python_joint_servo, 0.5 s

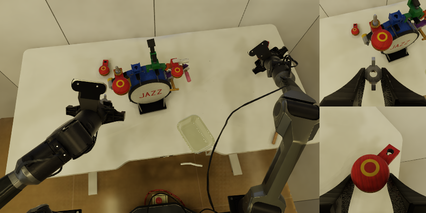R joints -19 133 -95 -8 8 -48, 576 -504 56, 71 -26 -65, 30 -73 61, 51. L joints -53 74 -68 36 59 -53, 290 124 279, 68 -9 -73, -17 -98 -5, 24. Camera -7 -15 868, 43 -3 -90, -7 -100 -1
right.servo_j([-0.326, 2.321, -1.654, -0.146, 0.136, -0.831])
right.gripper.move(0.051)
left.servo_j([-0.929, 1.287, -1.194, 0.634, 1.036, -0.923])
left.gripper.move(0.024)

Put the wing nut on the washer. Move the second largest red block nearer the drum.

right.servo_j([-0.338, 2.232, -1.506, -0.168, 0.033, -1.111])
right.gripper.move(0.010)
left.servo_j([-0.884, 1.609, -1.498, 0.792, 1.102, -1.196])
left.gripper.move(0.000)
